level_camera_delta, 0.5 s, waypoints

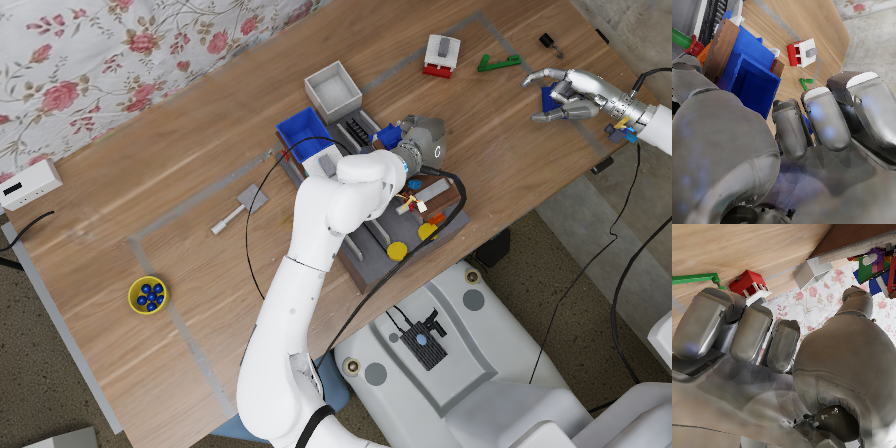R 413 1043 523, -84 52 -17, 19 -2 -98, 65, tips -70 -124 238, -66 -201 239, -29 -143 139, -8 -143 134, 11 -149 126. L 125 968 394, -36 73 58, 85 0 53, 92, tips -78 116 219, -80 227 219, -33 153 124, -12 156 120, 8 161 112. Camera 1205, 0 97 24, 100 0 0

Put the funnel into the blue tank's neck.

R615565551504518480510t498504500i498496500 L479448487500501501503t500500500i500500500m500500500
